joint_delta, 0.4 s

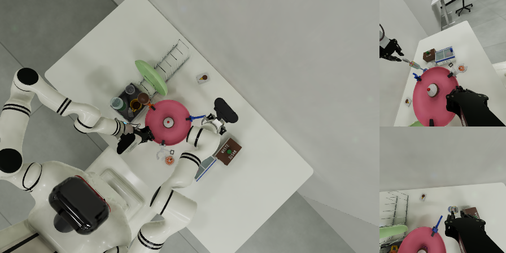R joints 110 90 -42 43 -13 44 28, 528 -130 211, 34 -4 -94, -10 -100 0, 26. L joints -46 -80 -24 -110 143 -36 6, 299 30 121, 27 -51 -82, -93 7 -36, 4. Camera 368 -105 1354, 6 4 -100, 68 -73 1

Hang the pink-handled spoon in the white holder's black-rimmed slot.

R484517492457503529515499 L500500500500500500500496
